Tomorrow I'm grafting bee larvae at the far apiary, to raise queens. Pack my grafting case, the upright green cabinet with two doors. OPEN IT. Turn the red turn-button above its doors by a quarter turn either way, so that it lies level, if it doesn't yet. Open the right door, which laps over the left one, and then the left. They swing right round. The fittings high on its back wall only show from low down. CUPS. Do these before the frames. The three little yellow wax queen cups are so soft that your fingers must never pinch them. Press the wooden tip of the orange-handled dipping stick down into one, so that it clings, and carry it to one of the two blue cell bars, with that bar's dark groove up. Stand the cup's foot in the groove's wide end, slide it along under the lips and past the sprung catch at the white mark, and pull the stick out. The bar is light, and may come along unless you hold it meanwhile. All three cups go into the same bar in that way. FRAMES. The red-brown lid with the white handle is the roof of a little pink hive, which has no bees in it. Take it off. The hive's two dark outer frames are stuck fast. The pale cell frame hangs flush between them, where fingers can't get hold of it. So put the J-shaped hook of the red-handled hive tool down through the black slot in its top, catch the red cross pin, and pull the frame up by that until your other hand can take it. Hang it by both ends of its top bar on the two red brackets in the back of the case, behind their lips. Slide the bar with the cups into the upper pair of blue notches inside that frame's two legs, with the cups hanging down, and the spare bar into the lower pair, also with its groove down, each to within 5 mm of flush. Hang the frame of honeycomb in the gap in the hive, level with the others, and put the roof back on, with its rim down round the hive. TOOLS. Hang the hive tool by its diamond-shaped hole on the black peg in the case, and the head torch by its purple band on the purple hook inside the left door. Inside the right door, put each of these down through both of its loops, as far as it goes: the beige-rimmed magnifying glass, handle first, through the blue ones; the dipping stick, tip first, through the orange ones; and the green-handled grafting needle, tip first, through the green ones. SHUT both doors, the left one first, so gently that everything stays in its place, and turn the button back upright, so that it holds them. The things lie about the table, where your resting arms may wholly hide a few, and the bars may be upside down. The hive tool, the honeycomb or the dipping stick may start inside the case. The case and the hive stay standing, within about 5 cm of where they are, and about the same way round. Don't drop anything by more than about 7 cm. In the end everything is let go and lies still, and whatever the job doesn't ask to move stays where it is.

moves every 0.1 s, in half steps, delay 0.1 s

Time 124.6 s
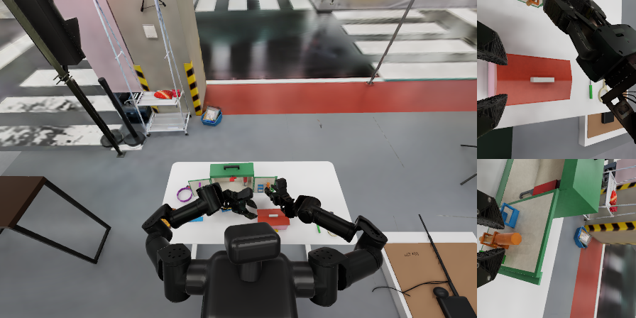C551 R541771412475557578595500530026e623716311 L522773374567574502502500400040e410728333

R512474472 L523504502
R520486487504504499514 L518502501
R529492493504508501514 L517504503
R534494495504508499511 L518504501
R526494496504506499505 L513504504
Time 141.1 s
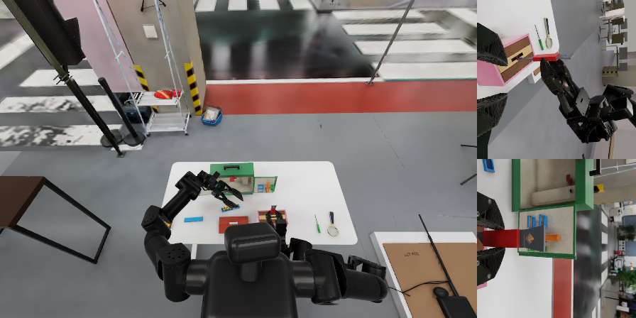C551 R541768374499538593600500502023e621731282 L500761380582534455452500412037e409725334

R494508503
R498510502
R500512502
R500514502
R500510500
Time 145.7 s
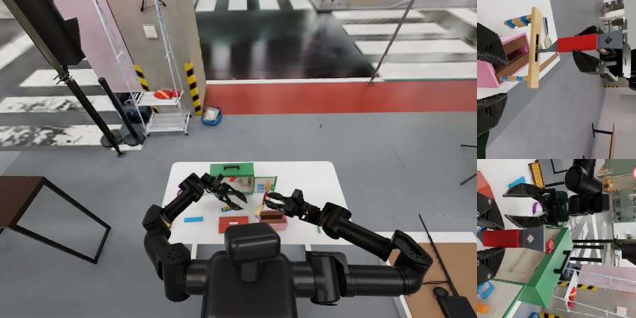C551 R529744382424536554558500581023e636693288 L506763377582534455452500412037e409725334

R506494497502490498490 L520512487
R508494499502492498490 L522512484
R504494499500494500490 L516510487
R504494501500496500490 L515508490
R504494501502496500490 L515508490
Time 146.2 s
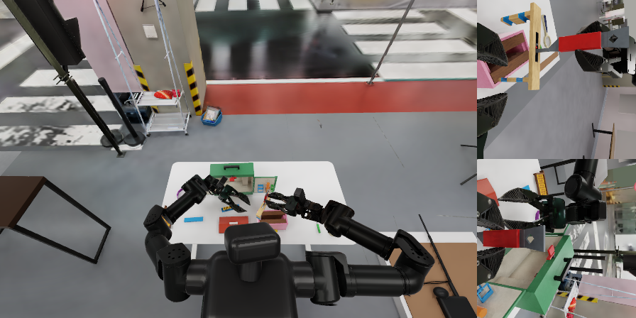C551 R530744380420537548552500586023e636692288 L510764375582534455452500412037e410726334

R504494499502494498490 L515508490
R506494499500494498490 L515508490
R504494501 L509508492
R503496504 L505506495
R503496504 L501504496
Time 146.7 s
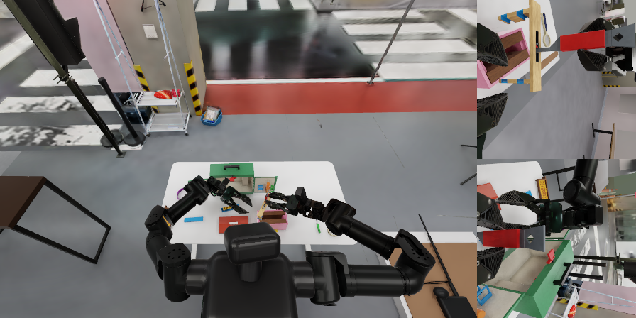C551 R530743380419538544548500588023e636691288 L512766374582534455452500412037e410727334

R503496504 L502504498
R503496504 L502504498
R500498502 L500504498
hold
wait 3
L521508491500498502489
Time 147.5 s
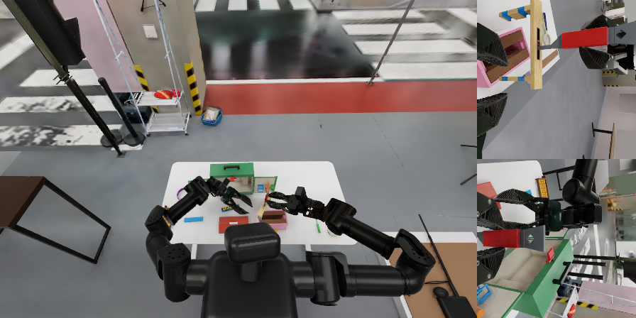C551 R531743380419538545548500588023e636691288 L513766373582534455452500412037e411727334

L538516482500498502489
L540514473502500502491
L531512479
L526506484
L522506486
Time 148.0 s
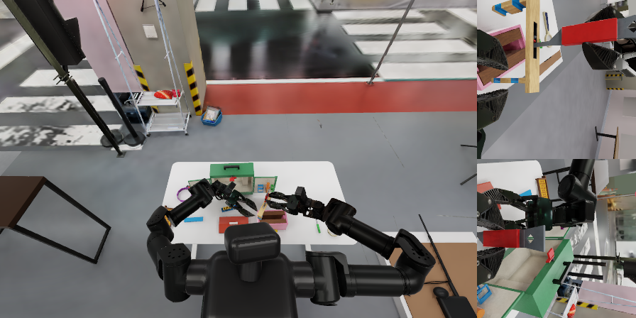C551 R531743380419538545548500588023e636691288 L520769370582537457454500411027e412729333

L515504490
L511504492
L513504492
L515504490
L515504490
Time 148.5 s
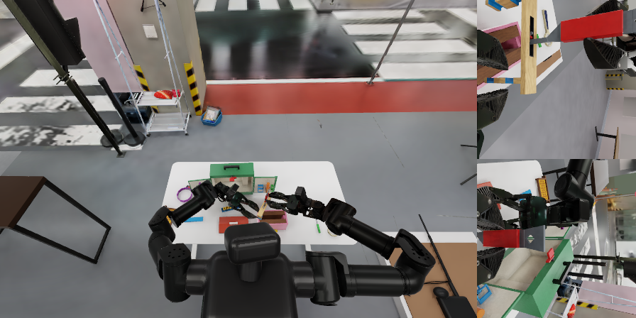C551 R531743380419538545548500588023e636691288 L523771368582536457454500411027e413730334

L515504492
L509502494
L503500495500502500473
L502498498500500500473
L502498500500500500482
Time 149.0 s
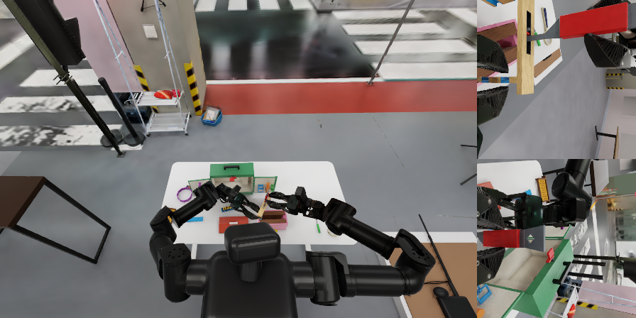C551 R531743380419538545548500588023e636691288 L525772367582536456453500412013e414730334

L500498500500500500493
L500498500500500500493
L500498500500500500493
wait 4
R500510500
R500520500
R498520490
R493512483
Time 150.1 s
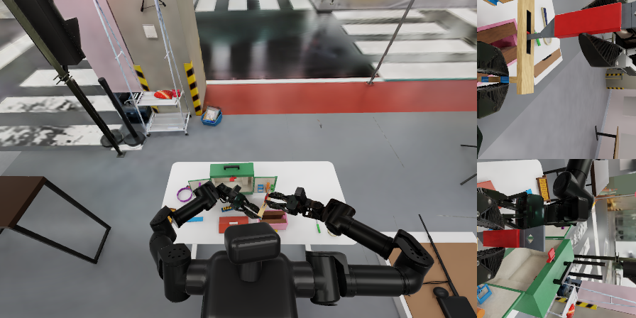C551 R530744380419537545548499588023e636692288 L526772367582536456453500412008e414730334

R493498483
R496488486
R499474492
R500464498
R502446502
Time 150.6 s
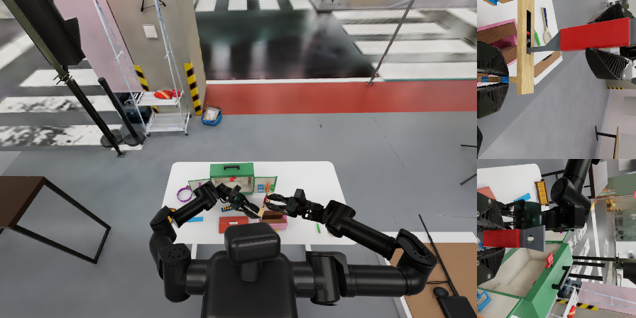C551 R529741377419537545548501588023e637688287 L526772367582536456453500412008e414730334

R502432502
R502454502
R502486500
hold
hold
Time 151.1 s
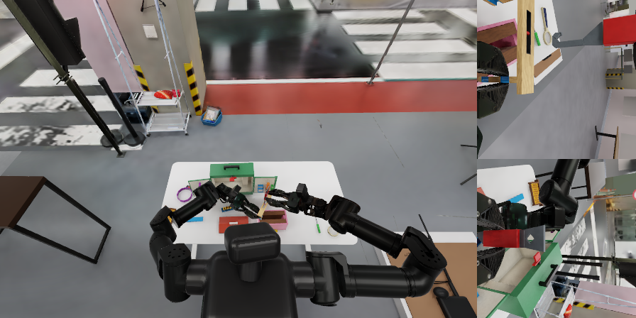C551 R529731377419537545548500588023e637682286 L526772367582536456453500412008e413730333

hold
L475500506500486500493
L449498512500470500493
R504518526502510502490 L437502508500468500493
R506534550503522504490 L448502502500474500493
R504544552501524506490 L458502503498478500493
R504544550501524506490 L454500505498474500493
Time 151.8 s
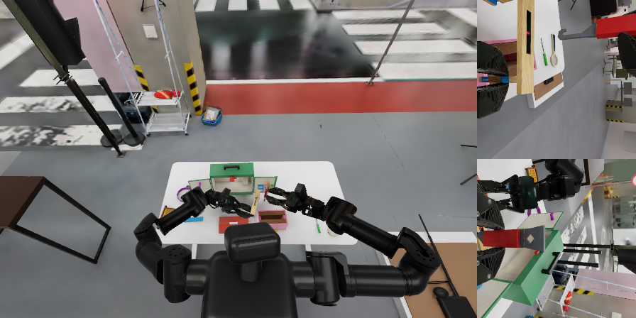C551 R530735384423535553557499582023e636689288 L515771370590536476475501403008e399727323

R507550554501528506490 L450500506500472498493
R503544542501524506490 L456504501500478500493
R500548535501524504490 L458504501498478500493
R498556541501528504490 L454498505498474500493
R495550531499522504490 L458502503500478500493
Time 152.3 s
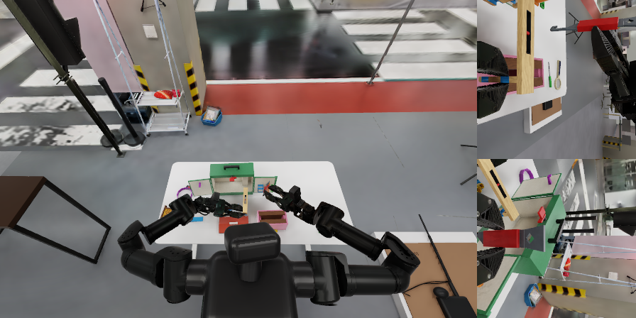C551 R531746396437531571574500567023e633707291 L504771373593536498498500400008e389721312

R492554526496522503490 L458502503500478500493
R491558532498528502490 L454502505498474498493
R485556523496522503490 L458502503500478500493
R481556519494522501490 L458502501500478500493
R478560524496528501490 L452500504498474500493
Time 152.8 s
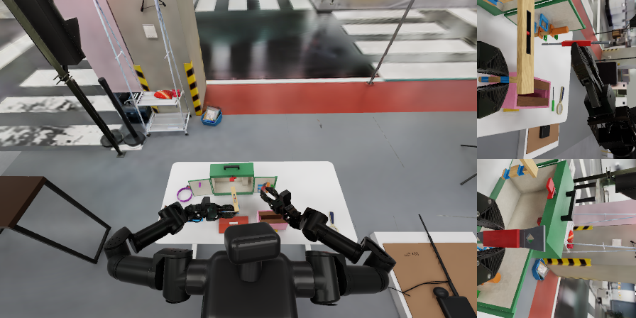C551 R529760403453531583587502549023e623725293 L493770375592535519520501402008e381713303

R472550515498522502490e440574504 L458504503498478500493
R467552507496524499490e432572503 L460502502500478500493
R463554508494530499490 L454502503500474500493
R456544501494520501490 L459504498498478500493
R453538497496520499490 L461504498498478498493
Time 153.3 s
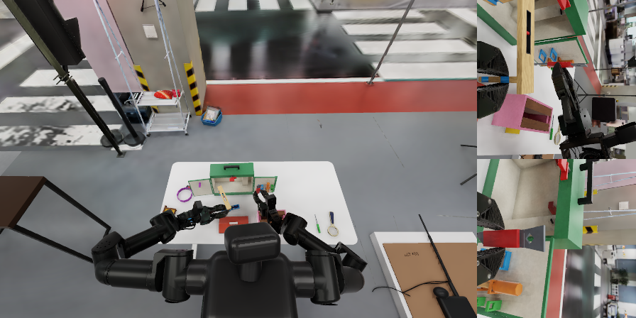C551 R522772407474534590596503527023e606743295 L482770378585535539542501409008e376704297

R447534496497528494490 L456502503498474498493
R439530488496522499490 L460506500498480500493
R446522505496518499490 L456504501498476500493
R453520522497520496490 L444502507498468500493
R462512539498512498490 L442504503498468500493
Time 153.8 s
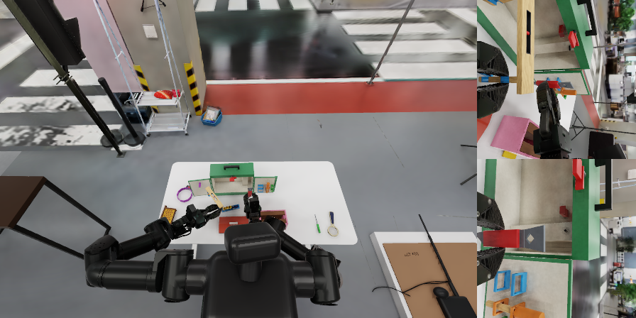C551 R510779408494537593600501506023e586754298 L470769381574534558562501421008e374697293

R483508545 L450504502498472498493
R499500545 L464504500498478498493
R500498536 L473504498498484500493
R499500531 L478502500500488500493
R502500526 L482500499500490500493
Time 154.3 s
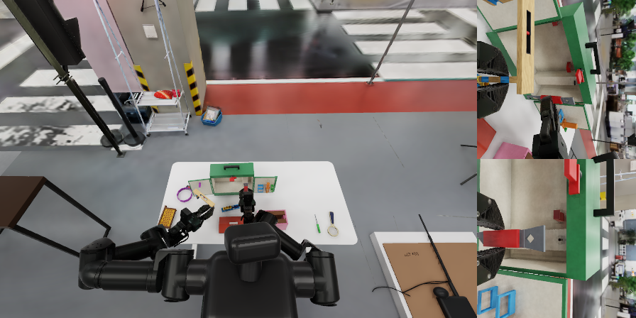C551 R506781417497538593600500503023e577755305 L459769382559534573577500437008e373692290

R501500520 L486502498500492500493
R501498518 L490502500500494498493
R501498518e502490524 L488502500498494498493
R501498518e504488526 L486502500498492500493
R503498518 L488502500500492500493
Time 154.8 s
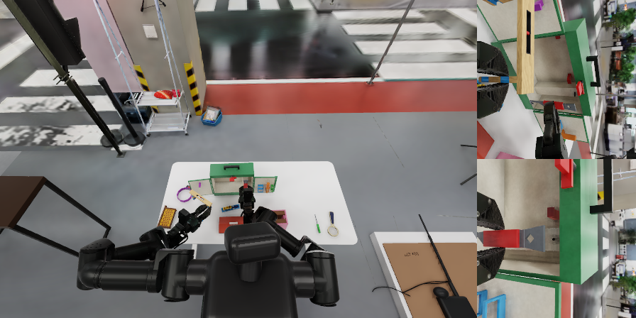C551 R506781421497538592600501503023e576753308 L455769383554534577582500443008e373691290

R502500510 L496502499
R499500504
hold
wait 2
R497498507
R498496512
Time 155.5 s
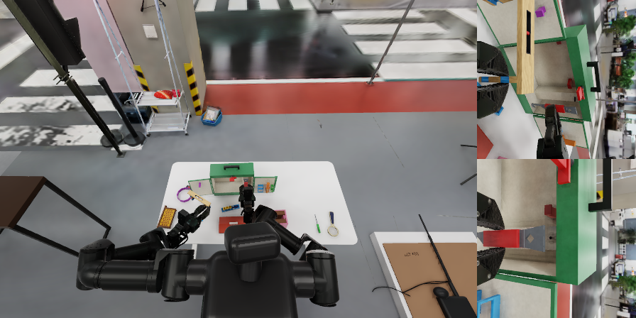C551 R506781423497538593600500503023e576752311 L454769383552534578583499445008e373691290

R500496512
R502496512498502498490
R500498514
R500494514e505488521
R502498512e510486523
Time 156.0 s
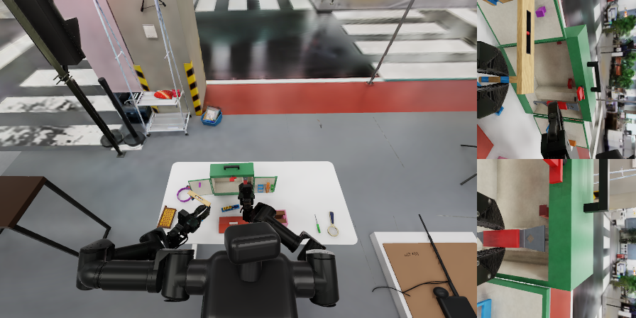C551 R505780426498539592600500502023e574752313 L454769383552534578583499445008e373691290

R502498514498500498490
R502500510
R502496512
R502496514
R502496514
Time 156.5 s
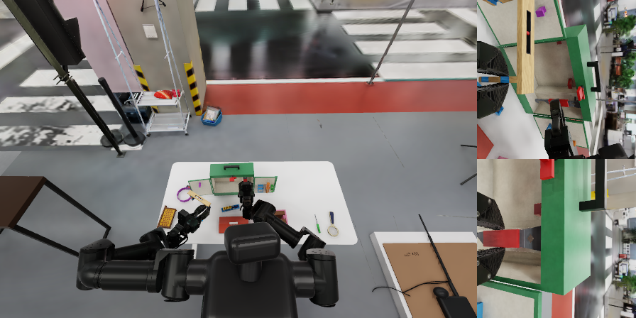C551 R505780429498540592600500503023e575749317 L454769383552534578583499445008e373691290

R502498514e505488517
R500502514498500500490e505488519
R504502512
R502502512
R500504512
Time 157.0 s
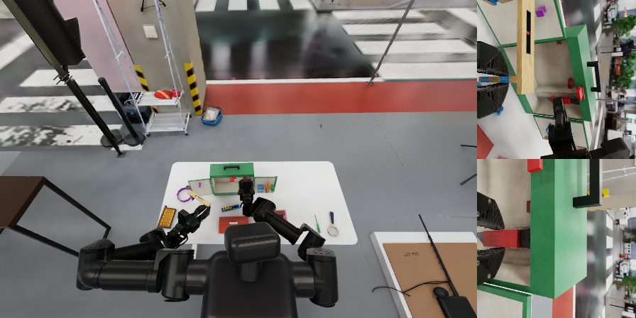C551 R505779432498541591600500502023e575748320 L454769383552534578583499445008e373691290

R500502510
R502502512
R500500514e503488516
R500500512e505488517
R503500506
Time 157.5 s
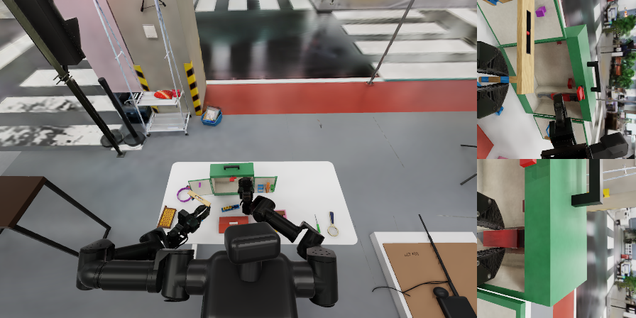C551 R505780435497541591600500503023e574746322 L454769383552534578583499445008e373691290

R500500500
hold
R502500498
hold
R500500500500500500509
R500502500
R500502500500500500514
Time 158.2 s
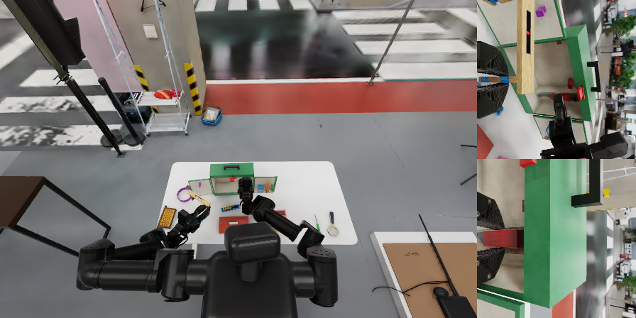C551 R505780435498541591600500502023e574746323 L454769383552534578583499445008e373691290

R500502500500500500511
R501502494500500500508 L509502507500494500493
R500502490e511494504 L521502515500490500493
R502498463e523500492 L529498514500492500493
R503492441 L525494514502492500493
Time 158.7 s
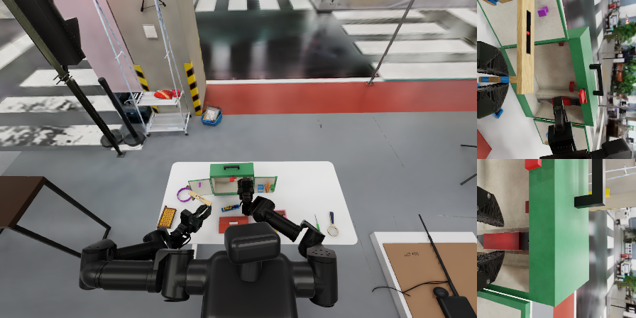C551 R505780433498541591600500502033e576746322 L456771384548535580586500449008e374694290

R498492425 L520496513502492498493
R500498449 L517496507
R510496452497496496500 L518498509500496500493
R523494442497492492500 L521500515500492500493
R518496448497492492500 L520496513502492498493
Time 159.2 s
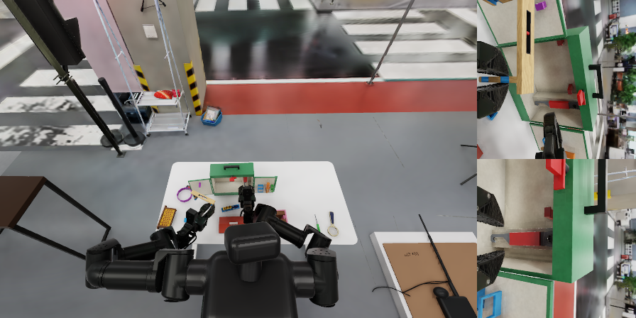C551 R507778418497541591600498504033e583747317 L460771387543535583589500454008e375700292

R534498462492486487507 L522496513502492498493
R553498465489480480507 L525498516500490500493
R546492486495488485505 L522494513
R538490486496486486506 L522494513502494498493
R552496473489478480505 L521500517500490500493
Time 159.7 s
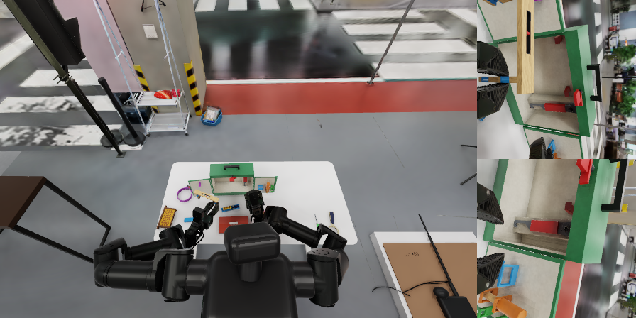C551 R516778409491548587598487517039e597741315 L464772390537535586592500461008e377707294

R548492486493486485500 L520498511
R543488489495486485506e541470493 L522494513502494498493
R553498475491478479505e551458490 L523500517502490500493
R549492488495486485500 L520498511500494500493
R546490486495486485506 L518498513500494500493
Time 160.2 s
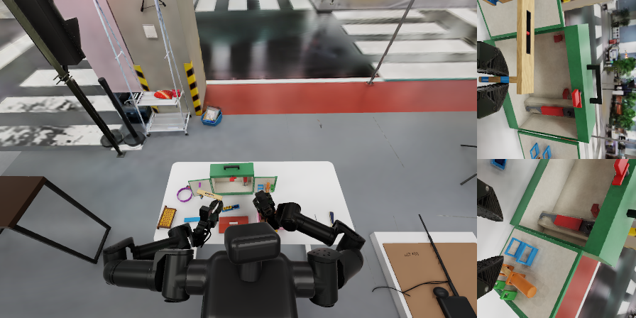C551 R528779403486557581590473535047e610731314 L469773393531535589595500468008e380716297

R552500473489478480505 L521498517502490500493
R549496488493488483500 L520498511502494498493
R544494487495486485506 L518498513500494498493
R553500475491478479505 L519502517500490500493
R548498486495488483500 L518498513502492500493
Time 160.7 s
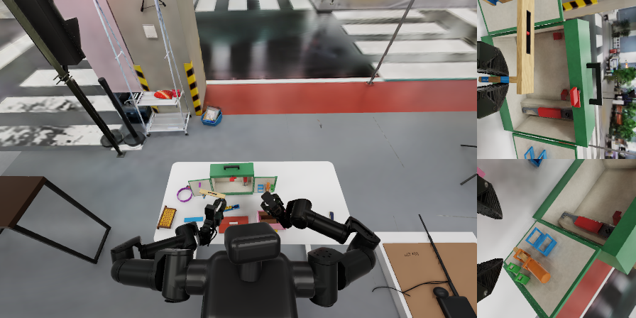C551 R539779398483566573578464551054e619721312 L473773396524535591597500474008e385722300

R542498485493486485506 L518498513500492500493
R556506473489478480505 L519502517500490500493
R551498488495488483500 L518498513
R542500483495486483506 L516500512500494500493
R552508471489478480505 L519502515500490502493
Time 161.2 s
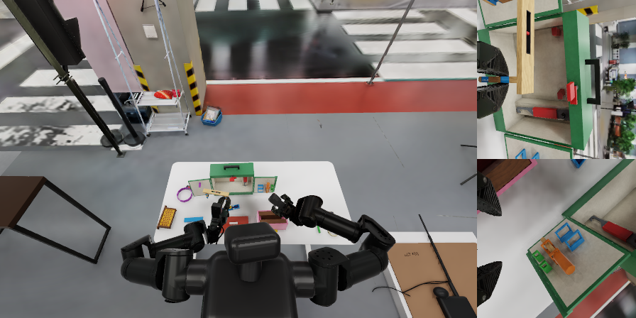C551 R551780393484573566564457564061e626711309 L478774399518534592598499481008e391730303

R548502484493486485500 L520498513500494500493e527530506
R546502484493486483506 L518498513500494500493e527528506
R554508473488480478505 L517502516500490500493
R546504482493488485500 L516502510500494500493
R543506481493486485506 L518498513502494500493
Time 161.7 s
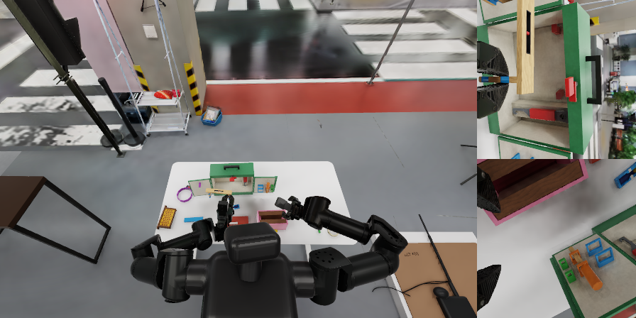C551 R564781387487581557545454576068e630703305 L482774402511535593599500488008e398737306

R554510473491478479505 L519502517502490500493
R545506480493486483500 L518502511500494500493
R543510477492486485506 L516500512500494500493
R554510473489478480505 L517500516500490500493
R545510479491486483500 L518500511
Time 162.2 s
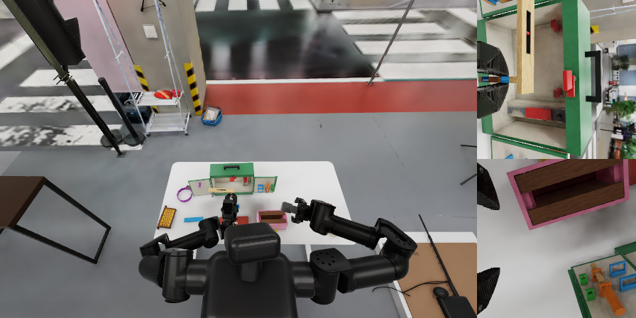C551 R575783382491587549525454586075e633697300 L486775405505534594600500495008e405742308

R541510477492486485506 L514498514500496500493
R554512473491480479505 L509500519500494502493
R547512476493488485500 L508498515
R545514475492486485507 L507498515
R559514474488480478505 L505498519500496500493
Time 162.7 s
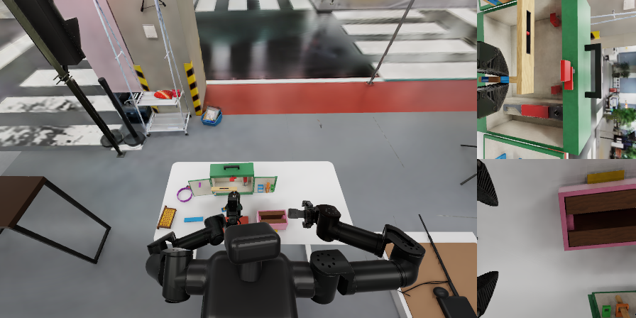C551 R586786376498591542505459591082e635693293 L489775408501535594600500499008e411745311

R549514480491488483500 L505498515e516510499
R545514479492486485505 L505498515e518510499
R558516472489480480500 L505502517500496500493
R549516476492488485500 L504502514
R547516476492488485500 L504498514
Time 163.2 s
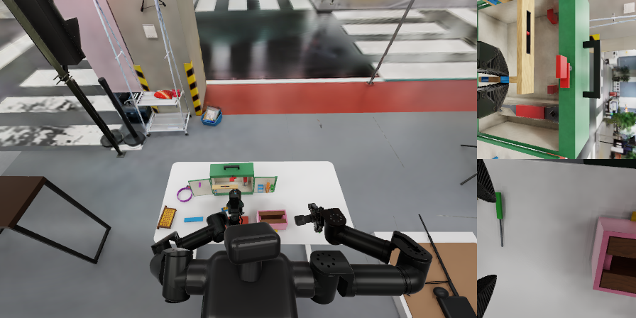C551 R599789371507594534484467593089e636691287 L491776412499535594600499501008e415747312

R558518472488480478500 L503498520
R549516478491486483500 L503498516
R547518478492486485500 L501498516
R558520472491482479500 L499498520
R549518476491488483500 L499496516
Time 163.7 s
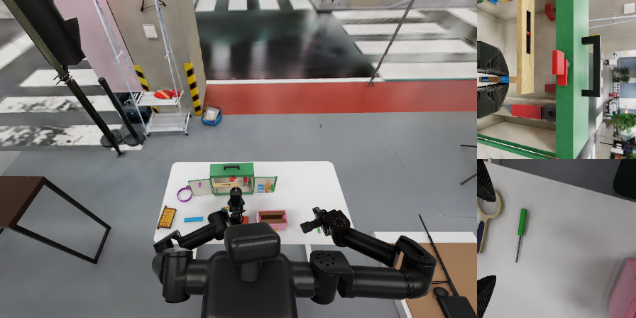C551 R611793366517594529465478591090e637689283 L491776416498535594600500502008e417747313

R543518477492488485500 L499496516
R547516480491484483500 L501498516e512504502
R549518476491486483500 L499496516e512504502
R528510485494494491500 L499500508
R524508486495494493500 L499502506
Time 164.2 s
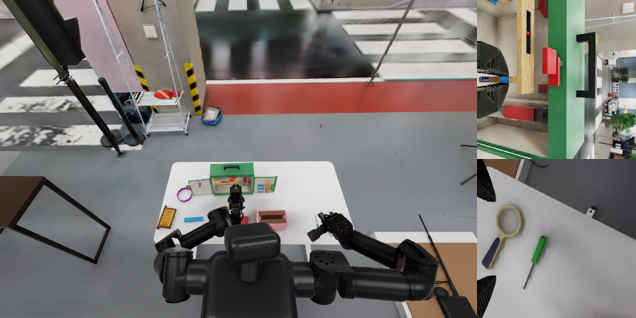C551 R621796361527593526451490587090e637688281 L491775420498534594600500502008e418748314

R524508488495492493500 L501500508
R526508488497494492500 L499498508
R521506491497496492500 L499496508
R519506491497496494500 L499498506
R517506491497496494500 L499498506
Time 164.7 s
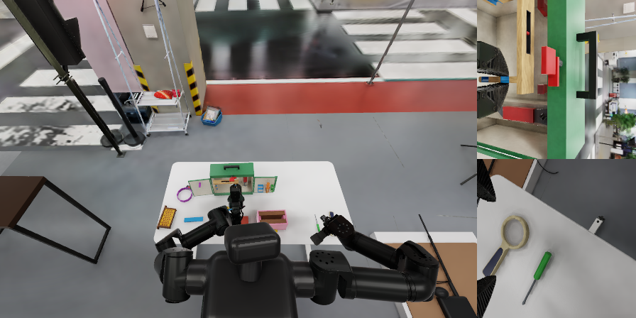C551 R626798358531592524446496584090e637687280 L491776421498534594600500502008e419748315

R517506491497496494500 L501498506
R515506492497496494500 L501498508
R513504494497496496500 L501498506
R507502495 L499498504
R506500497
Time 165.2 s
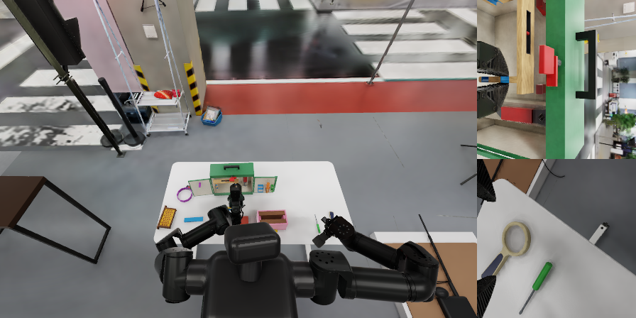C551 R629799357533591524443500582090e637687280 L491776422498534594600500502008e419748316

hold
hold
L500498522
L499500545
L499496555
L500496551
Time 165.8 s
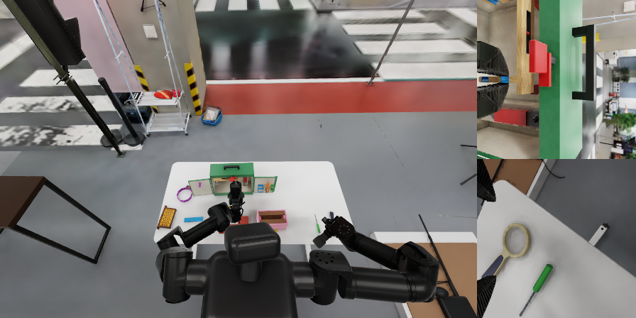C551 R629799357533591524443500582090e637687280 L491776428499535594600500502008e421747318

L499496533
L500498526
L500500526
L500498524500498500493
L499498520
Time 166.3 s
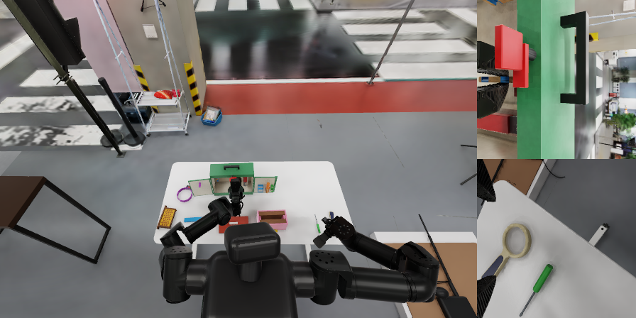C551 R629799357533591524443500582090e637687280 L491776436498535594600500502008e424746322

L503498516
L500500514
L500504514
L501504516
L500502514
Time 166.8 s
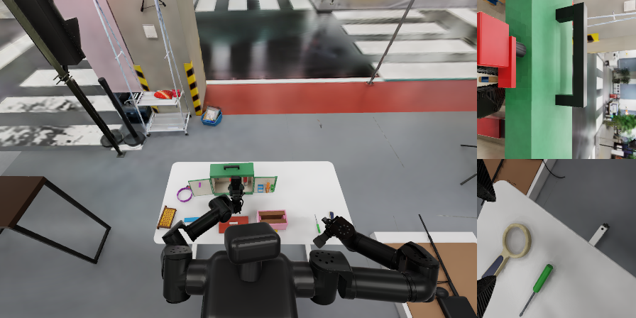C551 R629799357533591524443500582090e637687280 L491777440498535594600500503008e426745324

L499498508
hold
hold
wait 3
L500504500
L500510500
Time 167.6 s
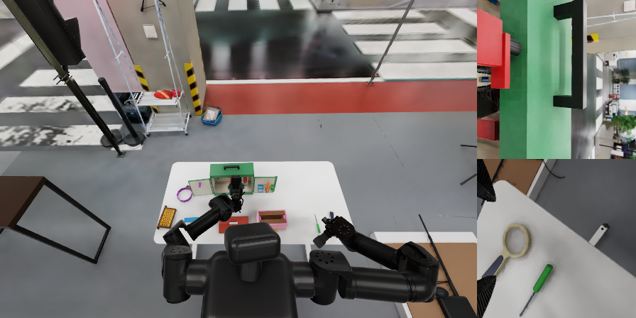C551 R629799357533591524443500582090e637687280 L491777441498534594600500503008e427745325

L502516500
L502518498
L500500500
L500500500
hold
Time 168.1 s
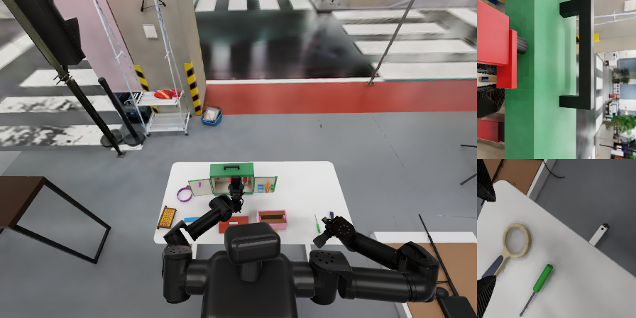C551 R629799357533591524443500582090e637687280 L491778441498535594600500503008e428746324

hold
L500508500
L500514500
L500500500
L500500500
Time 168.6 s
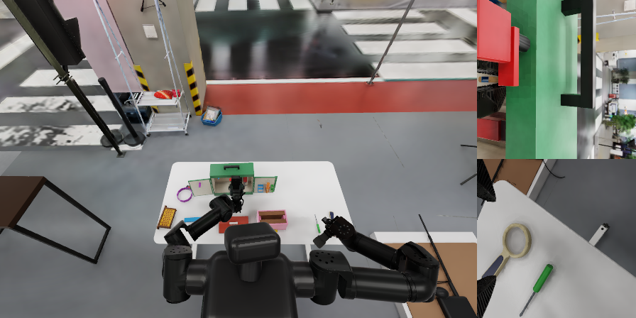C551 R629799357533591524443500582090e637687280 L492779442498534594600500503008e428746324

hold
hold
hold
R509528509500500500490 L500500500500500500514
R517556516500502500490 L500500500500500500510
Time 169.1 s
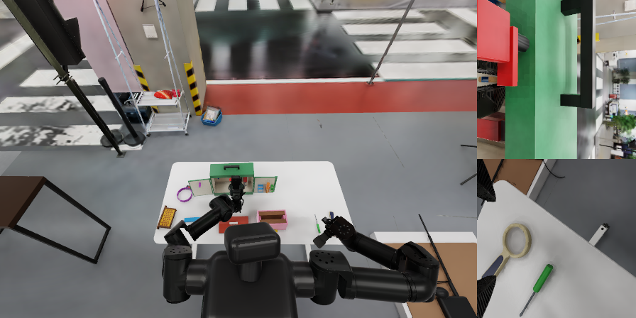C551 R630800357533591524443499582089e637688280 L492779442498535594600500503008e428746325

R511548508498502500491 L500500500500500500508
R511540504498500500492 L500500500500500500505
R514544510500500500495
R511546506 L500498488
R511540504 L502496475
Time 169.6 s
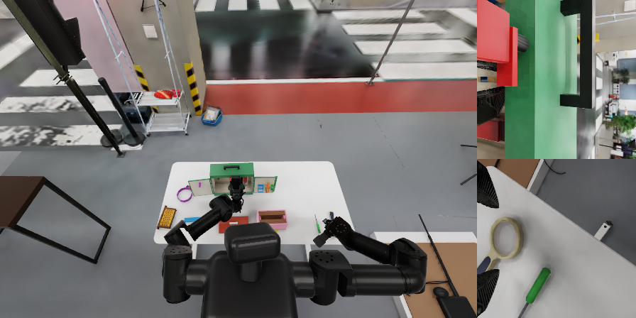C551 R634811361534591524443499582077e636693286 L492778441498534594600500503019e428746324

R506524501 L502496449
R500510498 L502496435
R496504499 L502498437
R496504499 L502500461
R496504499 L501500467
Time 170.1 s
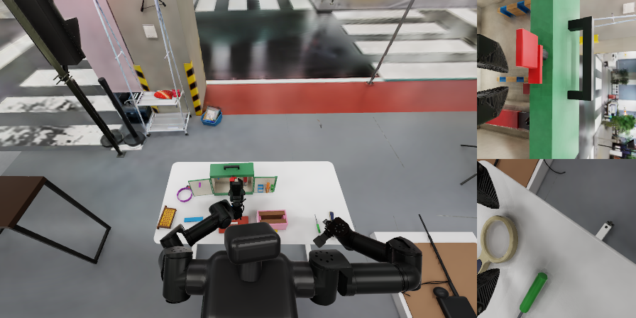C551 R635815361534591524443499582076e636695288 L492776430497534594600499503019e423747319

R496504499 L499498466
R498502498 L500500465
L501500471
L500500478
L501502480
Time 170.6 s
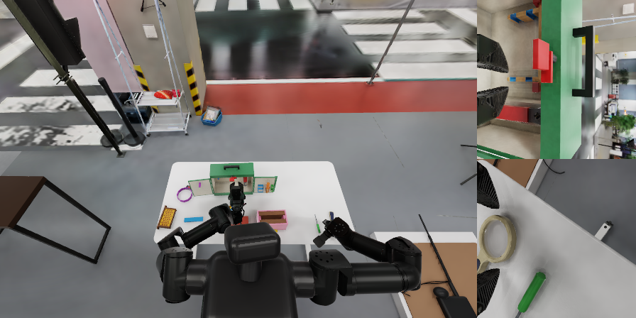C551 R635815361534591524443499582076e636696288 L492775424498534594600499503019e421748317

L499502480
L499502480
L499500482
L500502486
R500500500500500500460 L501502492e500506488
